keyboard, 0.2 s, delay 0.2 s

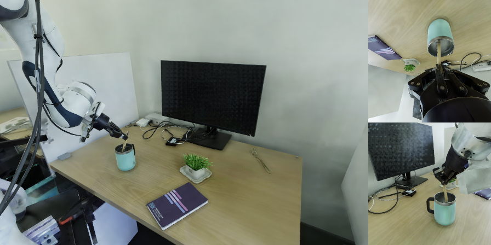R -299 427 798, 61 74 28, -42 1 91, 10. Camera 600, -1 41 91, 100 2 0

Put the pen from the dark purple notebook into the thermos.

> a2 f8 x10
